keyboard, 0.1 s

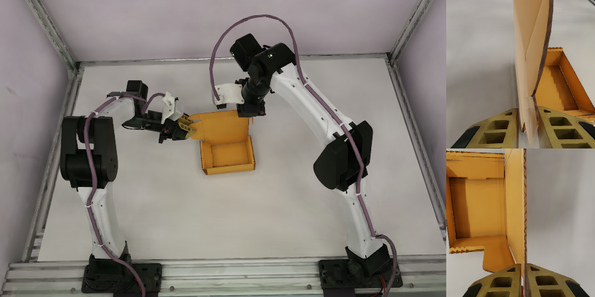R 30 767 543, -27 95 14, -10 -18 98, 1. L -113 839 534, 93 36 -1, 2 -8 -100, 11. Camera 943, -2 87 48, 100 3 0

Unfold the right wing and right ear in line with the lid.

R> x1 L> x1
